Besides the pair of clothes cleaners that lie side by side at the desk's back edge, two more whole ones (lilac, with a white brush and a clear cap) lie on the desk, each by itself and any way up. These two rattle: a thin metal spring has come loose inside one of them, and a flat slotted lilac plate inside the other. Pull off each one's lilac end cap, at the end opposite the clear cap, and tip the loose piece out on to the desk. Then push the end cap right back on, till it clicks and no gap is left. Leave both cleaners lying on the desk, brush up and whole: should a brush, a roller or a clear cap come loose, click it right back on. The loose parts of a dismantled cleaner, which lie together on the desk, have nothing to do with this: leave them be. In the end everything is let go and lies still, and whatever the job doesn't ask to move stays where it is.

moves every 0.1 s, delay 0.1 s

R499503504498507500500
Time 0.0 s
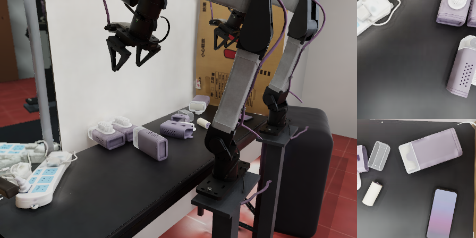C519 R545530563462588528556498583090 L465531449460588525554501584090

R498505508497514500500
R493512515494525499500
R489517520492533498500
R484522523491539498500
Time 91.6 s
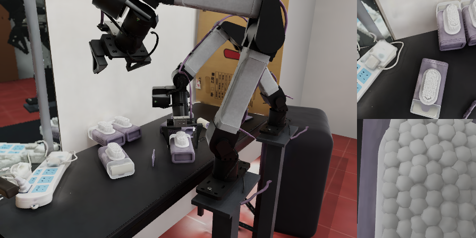C519 R504603480505583445400502493089 L457531441451571551576506564090

R500453497
R503448497498500498500
R506447497498500497500
R507448498498500496500
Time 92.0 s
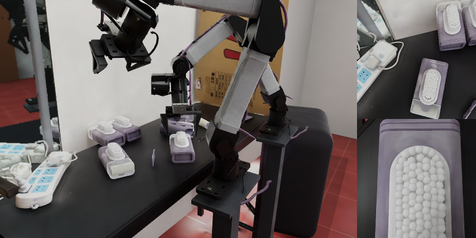C519 R503588479504583444400501493089 L457531441451571551576506564090

R504457498498500498500
R500466497498500500500
R500478497
R500486497
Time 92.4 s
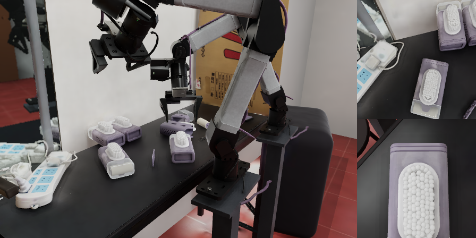C519 R503580479505583444400501493089 L457531441451571551576506564090

R500491497
R499492497
R498492497
R497492498
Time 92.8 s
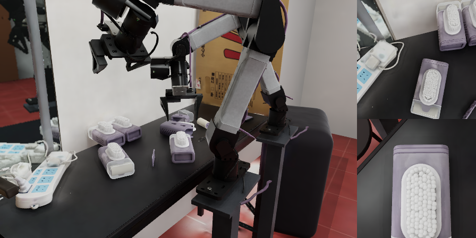C519 R503579479506583444400502493089 L457531441451571551576506564090

R498493498
R499496499
hold
hold
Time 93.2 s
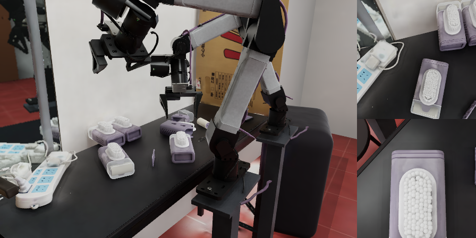C519 R503577479504582443400500493089 L457531441451571551576506564090

hold
hold
hold
hold
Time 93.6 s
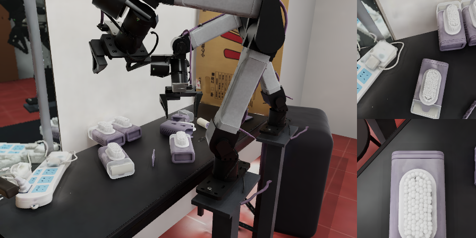C519 R503577479504582443400500493089 L457531441451571551576506564090

hold
hold
hold
hold
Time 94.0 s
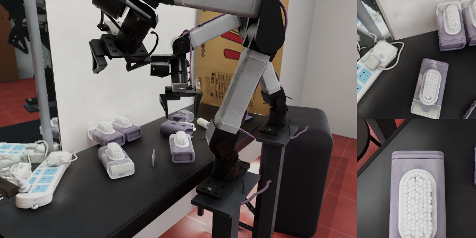C519 R503577479504582443400500493089 L457531441451571551576506564090

hold
hold
hold
hold
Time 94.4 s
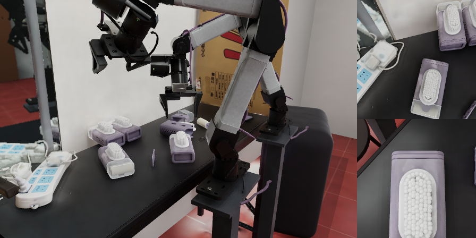C519 R503577479504582443400500493089 L457531441451571551576506564090

done
